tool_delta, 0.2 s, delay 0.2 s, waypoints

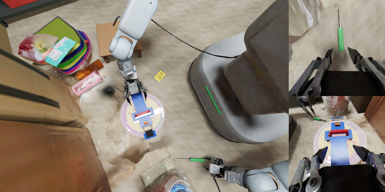R -32 747 127, 23 71 -67, -95 0 -32, 83. L 357 885 -211, -34 94 4, 12 0 99, 44. Camera 937, 0 98 21, 100 0 0

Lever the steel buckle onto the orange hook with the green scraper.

R499500500500500500501 L502501507500501501499
